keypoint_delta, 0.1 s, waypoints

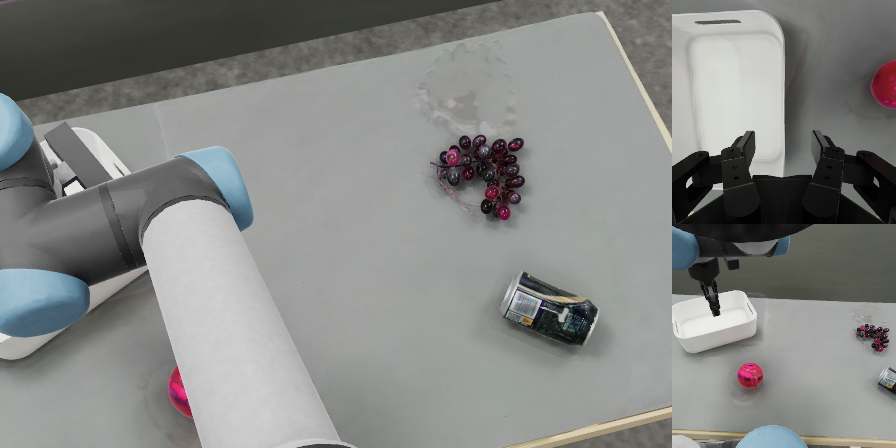R -305 852 404, -7 99 9, 65 11 -75, 51. Camera 1050, 0 89 46, 100 0 0

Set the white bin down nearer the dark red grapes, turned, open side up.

R499524503502500495497499502
